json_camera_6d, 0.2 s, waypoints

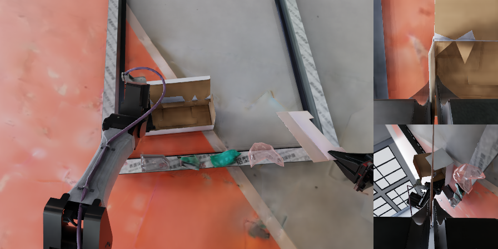R 359 71 639, -42 -52 74, -1 82 57, 2. L -138 -7 839, -6 -21 98, 99 -11 4, 2. Camera 810, 0 -38 -93
{"right": {"position": [0.359, 0.071, 0.639], "rotation": [0.909, -0.234, 0.345, -0.008, 0.819, 0.574], "gripper": 0.002}, "left": {"position": [-0.138, -0.007, 0.839], "rotation": [-0.099, -0.971, -0.215, 0.993, -0.110, 0.038], "gripper": 0.002}}

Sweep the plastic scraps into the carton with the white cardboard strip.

{"right": {"position": [0.343, 0.077, 0.600], "rotation": [0.909, -0.277, 0.311, 0.041, 0.802, 0.595], "gripper": 0.000}, "left": {"position": [-0.147, -0.015, 0.799], "rotation": [-0.091, -0.945, -0.316, 0.993, -0.108, 0.037], "gripper": 0.001}}
